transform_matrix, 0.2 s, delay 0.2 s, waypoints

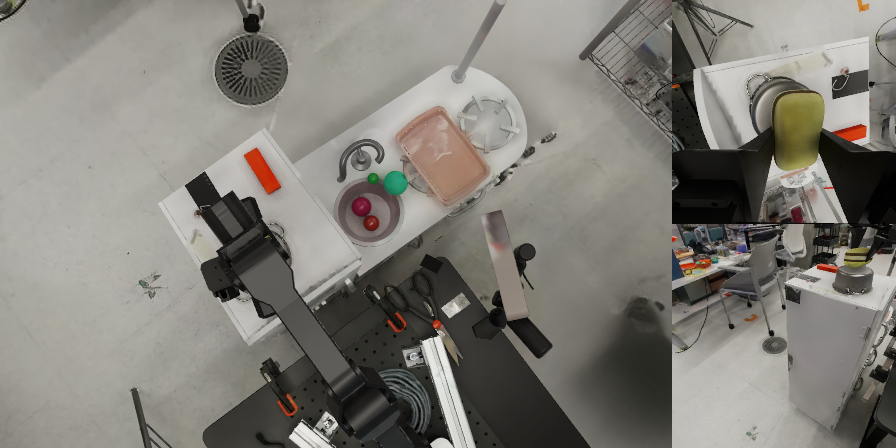R 442 28 92, 20 6 -98, 96 -21 18, 40. Camera 280 -25 1146, 12 -8 -99, -56 -83 0
matrix: 0.198 0.960 0.198 0.442 0.975 -0.213 0.057 0.028 0.097 0.182 -0.979 0.092; gripper: 0.040

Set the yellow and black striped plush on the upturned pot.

matrix: 0.201 0.960 0.196 0.441 0.974 -0.217 0.060 0.028 0.100 0.179 -0.979 0.086; gripper: 0.066
